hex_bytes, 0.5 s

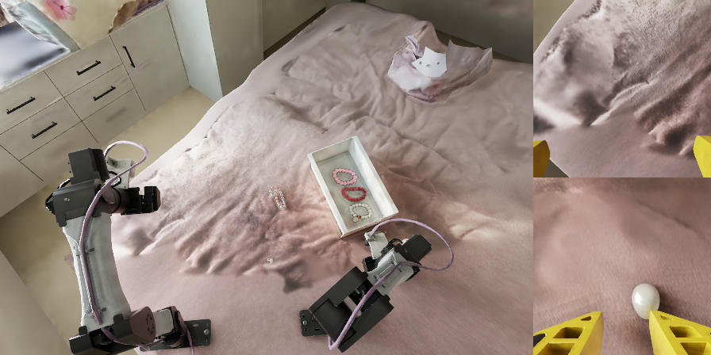R 319 950 284, 1 95 31, 98 -7 19, 30. L -351 673 369, -5 88 48, 100 1 9, 94. Camera 979, -2 84 54, 100 2 0

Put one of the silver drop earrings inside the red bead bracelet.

7FF7FC88F8D27AA801ABD800800800800800800000
